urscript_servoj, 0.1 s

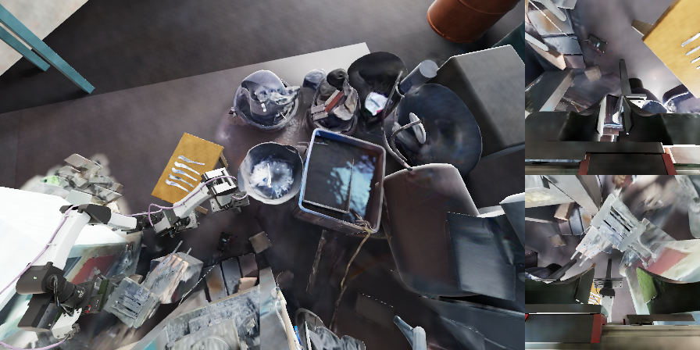R joints -10 86 111 -87 -4 -9, 276 -273 589, 48 -1 -88, -1 -100 0, 87. L joints -72 76 50 -59 0 17, 67 52 352, 2 -8 -100, -100 -2 -2, 34. Camera 221 358 1477, -26 7 -96, 24 97 1
servoj([-0.1781, 1.4923, 1.9398, -1.5262, -0.0782, -0.1550]) # right
rq_move(0) # right
servoj([-1.2561, 1.3252, 0.8668, -1.0258, 0.0069, 0.2899]) # left
rq_move(156) # left

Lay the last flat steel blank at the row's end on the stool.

servoj([-1.0355, 1.2817, 0.8650, -1.1094, 0.0216, 0.4417]) # left
